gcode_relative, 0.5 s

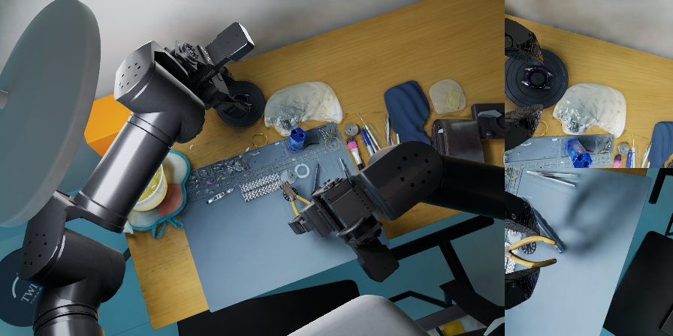R 325 -99 61, 16 10 -98, -46 89 2, 44. L 595 -12 80, 13 -49 -86, -97 -26 0, 53. Camera 194 39 960, 26 -5 -96, -19 -98 0

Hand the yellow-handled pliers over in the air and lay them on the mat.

T1 G91 G1 X-2.2 Y-1.1 Z0.7 A-0.7 B0.4 C2.5 S0.0
T2 G91 G1 X-1.5 Y-1.8 Z0.9 A0.0 B-0.1 C-0.6 S54.3
